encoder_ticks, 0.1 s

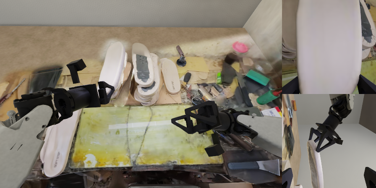R joints -26 -48 70 99 62 31 -37, 397 27 210, 3 98 18, -3 -18 98, 89. L joints -16 47 -3 -118 78 40 -15, 499 277 200, 65 -42 -63, -16 -89 42, 69. Camera 250 156 585, 52 -2 -85, -1 -100 1
1753,1505,2843,3178,2759,2399,1626,89,1863,2582,2019,704,2935,2506,1882,69

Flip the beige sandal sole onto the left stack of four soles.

1751,1505,2844,3179,2757,2404,1631,90,2052,2628,1861,805,2812,2558,1875,28
